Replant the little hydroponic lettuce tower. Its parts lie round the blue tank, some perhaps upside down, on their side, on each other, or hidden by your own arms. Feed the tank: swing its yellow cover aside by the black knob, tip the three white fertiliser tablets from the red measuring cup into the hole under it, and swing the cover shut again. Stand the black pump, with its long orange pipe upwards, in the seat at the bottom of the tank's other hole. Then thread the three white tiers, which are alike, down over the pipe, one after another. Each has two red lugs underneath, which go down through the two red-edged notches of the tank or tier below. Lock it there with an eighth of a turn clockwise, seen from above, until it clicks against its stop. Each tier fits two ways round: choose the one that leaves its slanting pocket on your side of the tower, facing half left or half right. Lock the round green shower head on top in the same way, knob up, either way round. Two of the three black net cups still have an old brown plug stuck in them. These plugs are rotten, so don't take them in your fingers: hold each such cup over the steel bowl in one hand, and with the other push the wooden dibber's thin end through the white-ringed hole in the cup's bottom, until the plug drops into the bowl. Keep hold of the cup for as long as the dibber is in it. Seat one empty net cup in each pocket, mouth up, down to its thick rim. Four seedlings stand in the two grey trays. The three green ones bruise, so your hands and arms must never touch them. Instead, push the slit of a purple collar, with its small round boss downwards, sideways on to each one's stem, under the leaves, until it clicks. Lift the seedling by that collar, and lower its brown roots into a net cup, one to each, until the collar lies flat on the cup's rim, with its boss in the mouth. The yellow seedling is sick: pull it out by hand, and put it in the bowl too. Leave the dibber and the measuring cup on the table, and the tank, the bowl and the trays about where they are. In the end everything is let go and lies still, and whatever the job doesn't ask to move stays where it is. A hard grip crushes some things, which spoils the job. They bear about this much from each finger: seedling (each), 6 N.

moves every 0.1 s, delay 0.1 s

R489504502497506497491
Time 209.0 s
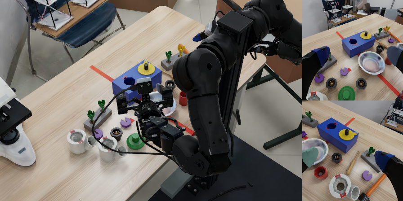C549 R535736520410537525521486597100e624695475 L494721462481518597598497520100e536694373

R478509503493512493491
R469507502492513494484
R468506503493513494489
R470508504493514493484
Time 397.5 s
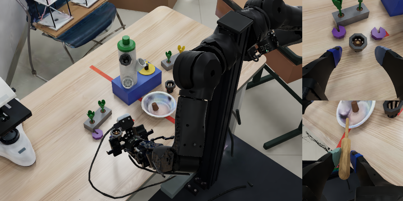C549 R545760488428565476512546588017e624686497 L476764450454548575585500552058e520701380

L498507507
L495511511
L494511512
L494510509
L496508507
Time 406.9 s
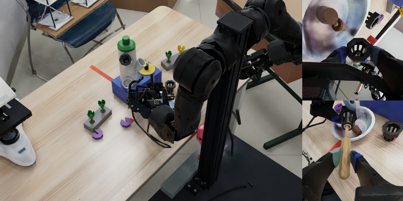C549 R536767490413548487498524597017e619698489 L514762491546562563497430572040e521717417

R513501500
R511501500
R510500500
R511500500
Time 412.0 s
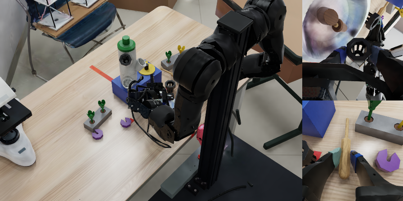C549 R527780531431549552559498580017e600712483 L514762491546563563497431572040e521717417

hold
R500502500
R501504500
R501505499
R500506499
R500506500
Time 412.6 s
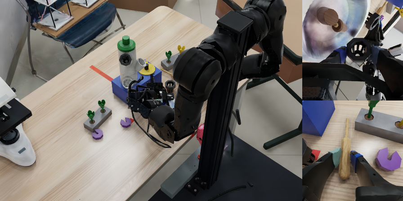C549 R528782531431549553559498580017e599712483 L514762491546563563497431572040e521717417

R500505501
R500503500
R501502499
R501502499
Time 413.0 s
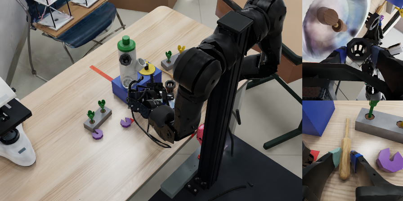C549 R527782531430548553559498580017e598713483 L514762491546563563497431572040e521717417

R501502499
R501502499
R501502499
R501502499
R501502499
R500500500
hold
R500499500
hold
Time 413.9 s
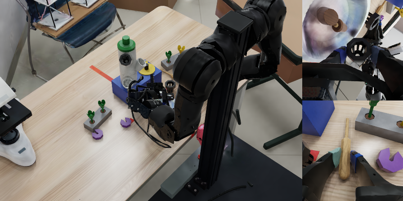C549 R527782531430549553560498580017e598713483 L514762491546563563497431572040e521717417

hold
hold
R500499501501500501514
R500499500501500501513
R500499500500500501511
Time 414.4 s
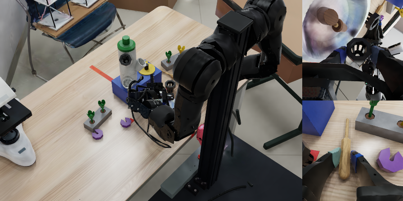C549 R527782531430549553559498580023e598713483 L514762491546563563497431572040e521717417

hold
hold
hold
hold
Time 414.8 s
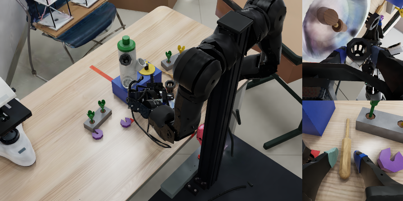C549 R527782531430549552559498581028e598713483 L514762491546563563497431572040e521717417

R507493498
R514487495500501499500
R519481492
R519476489
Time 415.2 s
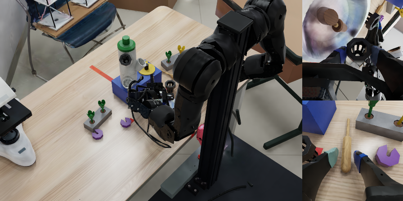C549 R530779529430549553560498580028e602711482 L514762491546563563497431572040e521717417

R512484492
R504494497
hold
R500499502
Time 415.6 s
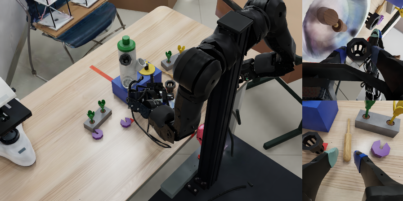C549 R534775526431549553560498580028e609708481 L514762491546563563497431572040e521717416

R500499502
R500499502
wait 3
R498495495500492498506 L493497499504499507490
R495490489499484497506 L487494498507497515490
R495486488499481496509 L484492498508496519490
R496488486499481496506 L485490498508497519490
R495487487499482496509 L485489499509497519490
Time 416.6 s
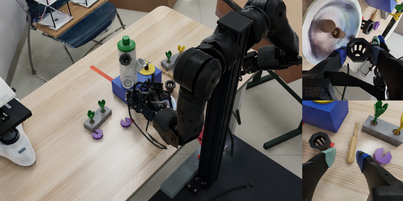C549 R532771524424552539544497590038e613704486 L510760491531565570508425566040e524717412

R495487488499482496507 L485489499509497518490
R494486489499482497510 L486490498508497518490
R495486489499482496506 L485489499508497518490
R495486489499482496511 L486489499509497518490
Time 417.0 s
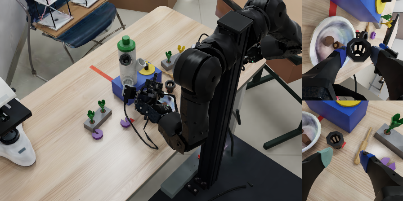C549 R531766519420558518520497598049e615700493 L504756491512561578526422557040e528716407

R494486489499481496508 L486489499509496518490
R487502492499486497505 L487490498508497518490
R479517494500491499500 L487490498508497518490
R486518495499497499500 L487491499508497517490
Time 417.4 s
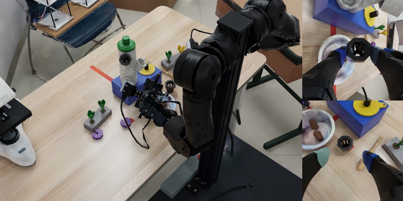C549 R527764516421562501498497600058e614698499 L499752490493552585543425549040e531715403

R495508498 L489492499508497517490
L488492498508497517490
L488493497507498517490
L488493498507498517490
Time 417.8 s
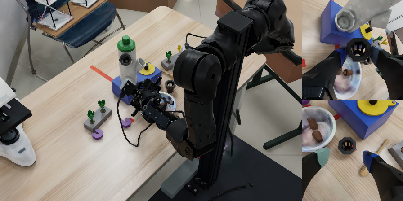C549 R525767514422562499496498600058e610701498 L493748490477537590559432543040e533715401

L488492499508497517490
L488492499508497517490
L488491500508497517490
L487491500508497517490
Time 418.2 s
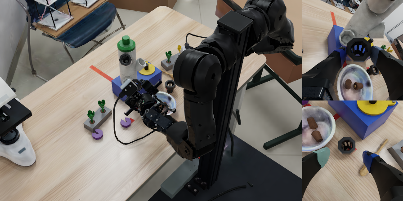C549 R525767515422562499497498600058e610701498 L488744489466519592573444539040e532715401

L487491500508498517490
L487492500508498517490
L488492500507498516490
L492496500505498510490
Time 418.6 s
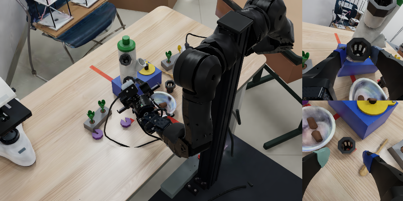C549 R525767515422562499497498600058e610701498 L483740489460499592584459536040e530715403

L497502504502499505490
L500506506
L500506507501500502490
L499505507
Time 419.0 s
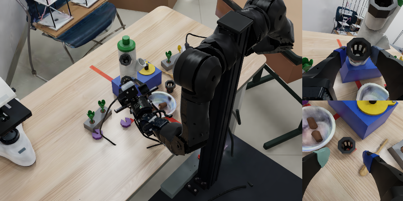C549 R525767515422562499497498600058e610701498 L481741490459493591586465536040e528716406

L499506507501500502490
L500505507
L500504505
L500501503
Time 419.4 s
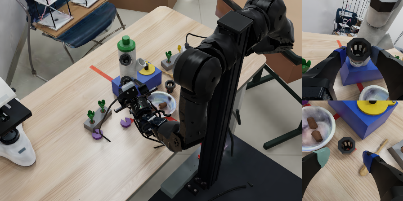C549 R525767515422562499497498600058e610701498 L481743492459491591587466536040e526717409

hold
hold
hold
L501502502503499502490
L501504503505498502490
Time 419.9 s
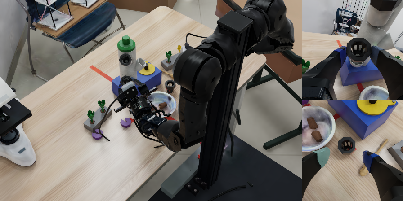C549 R525767515422562499497498600058e610701498 L481743492459490590587467536040e526717410

L501507504
L500506504
L500505504
L501505505
